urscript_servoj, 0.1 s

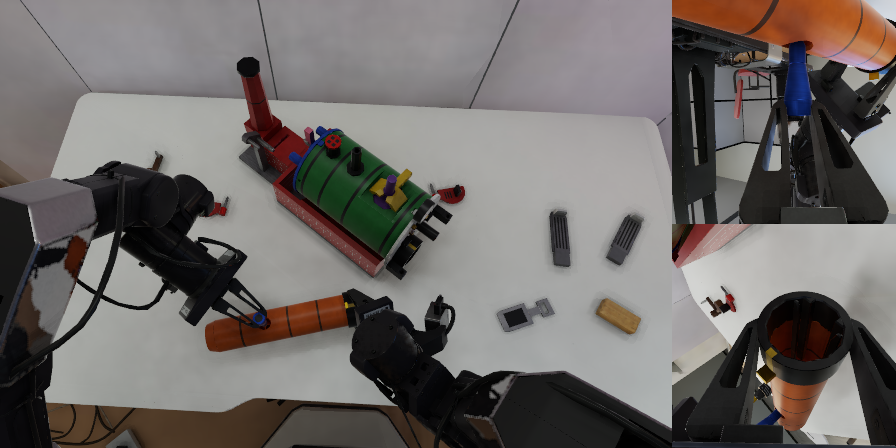R joints 54 125 -36 -45 -15 118, 283 -15 73, 62 40 -67, -67 -18 -72, 54. L joints -15 131 -79 58 -51 -64, 259 127 132, -40 -69 -60, 86 -52 2, 16. Camera 146 11 729, 39 1 -92, 4 -100 0
servoj([0.9449, 2.1811, -0.6263, -0.7767, -0.2561, 2.0516]) # right
rq_move(115) # right
servoj([-0.2567, 2.2860, -1.3850, 1.0098, -0.8865, -1.1188]) # left
rq_move(213) # left

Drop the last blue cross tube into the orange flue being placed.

rq_move(222) # right
servoj([-0.2529, 2.3019, -1.3617, 0.9748, -0.8888, -1.1138]) # left
rq_move(255) # left
